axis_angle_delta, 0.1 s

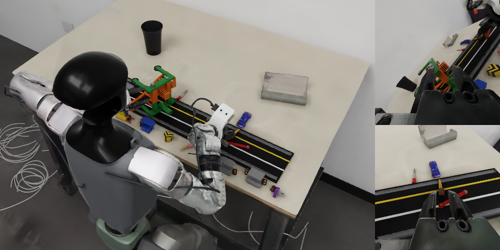R 362 -124 47, 81 -15 -57, -19 -98 -1, 22. L 279 131 132, 89 -45 -9, -40 -66 -63, 32. Camera -354 -464 923, 56 39 -73, 57 -82 0

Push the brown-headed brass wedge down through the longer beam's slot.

right position: 0.0 0.0 0.0; rotation: -0.89 0.41 -0.19 0.1; gripper: 2.2
left position: -0.6 0.4 -1.6; rotation: -0.87 0.25 0.43 12.8; gripper: 3.3
